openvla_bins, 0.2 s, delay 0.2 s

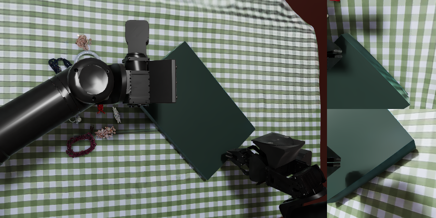R 191 123 874, -62 -17 77, 3 97 24, 0. L -53 -51 805, -1 -1 100, 100 -1 1, 0. Camera 867, 31 -3 -95

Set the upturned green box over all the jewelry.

131 92 130 140 128 88 0 139 156 131 139 126 156 0
